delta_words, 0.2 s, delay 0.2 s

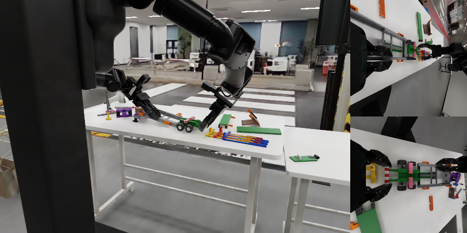R 142 390 1188, -48 84 26, 50 1 87, 60. L -95 357 1266, 68 62 -40, -50 -1 -86, 12. Camera 412, 0 27 96, 100 0 0

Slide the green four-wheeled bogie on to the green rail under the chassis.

R tipaway 0 close 41 L left 2 up 5 away 1 tipnear 1 tipright 2 close 12
